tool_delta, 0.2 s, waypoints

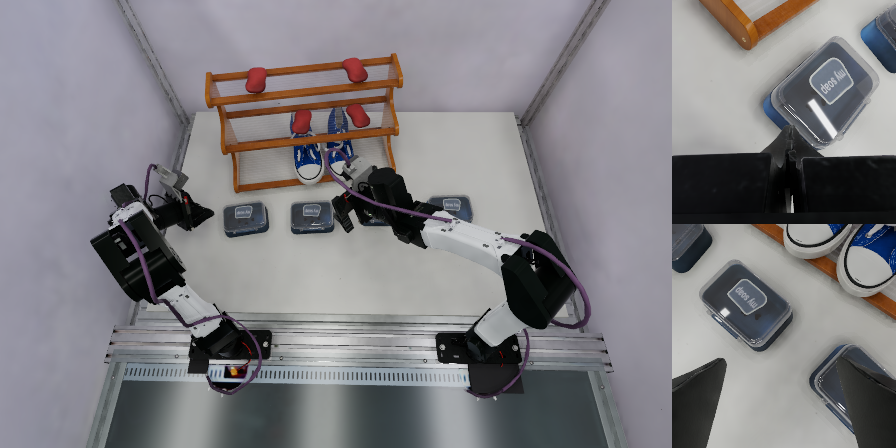R 24 814 490, -61 50 62, 71 0 70, 94. L -358 880 506, 64 41 65, 77 -33 -55, 0. Camera 960, -1 88 47, 100 1 0

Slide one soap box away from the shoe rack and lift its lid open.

R531466534515510491500 L500500500
